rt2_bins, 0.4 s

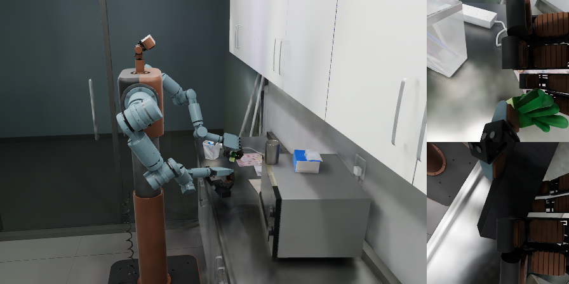R 381 -7 60, -5 -11 -99, -100 -5 6, 52, tips -69 -68 111, -86 -136 118, -59 -140 115, -14 -82 62, 5 -92 54. L 523 410 56, -20 46 -87, 95 29 -7, 21, tips -66 82 99, -75 122 111, -46 116 103, -12 82 61, 8 92 53. Camera 79 -1831 992, 13 93 -34, 99 -14 0

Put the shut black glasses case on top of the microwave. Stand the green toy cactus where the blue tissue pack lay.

0 134 89 169 128 126 86 197 129 128 128 128 128 128 128 128 128 128 128 128 128 128 128 111 78 134 129 128 105 222 128 128 128 128 128 128 128 128 128 128 128 128 128 128 128
